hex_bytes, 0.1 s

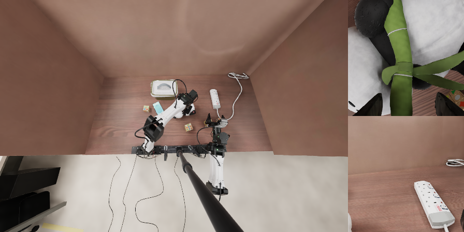R 318 702 224, 9 4 99, 99 9 -10, 96. L 88 757 294, 8 99 15, 88 0 -48, 47. Camera 891, 0 95 30, 100 0 0

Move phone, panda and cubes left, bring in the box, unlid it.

8008008008008008000168028057FC7FF80C801856
